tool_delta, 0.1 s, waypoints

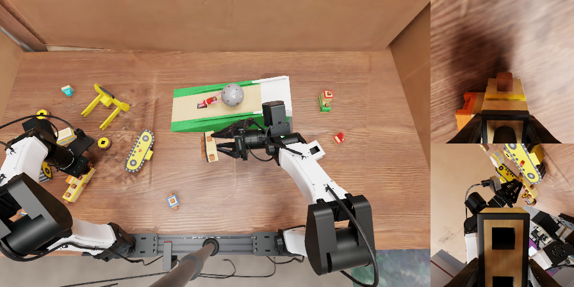R 0 660 234, -97 24 1, 17 71 -68, 31. L -448 799 188, 1 100 -2, 90 -2 -43, 31. Camera 850, 0 95 33, 100 0 0

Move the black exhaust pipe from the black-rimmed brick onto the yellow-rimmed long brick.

R500501500500499501469 L498507505500501501469
